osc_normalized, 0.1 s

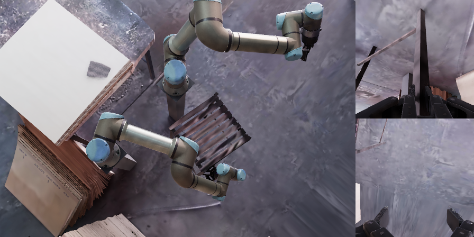R -441 -812 237, -36 1 -93, 21 -97 -9, 88. L -484 -49 -451, 54 42 -73, -62 78 -1, 17. Camera -397 125 1797, 13 -14 -98, -73 -68 0

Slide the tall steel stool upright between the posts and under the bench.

[0.000, 0.000, 0.000, 0.000, 0.000, 0.000, -1.00, 0.005, 0.023, 0.001, -0.002, -0.003, -0.015, 0.60]
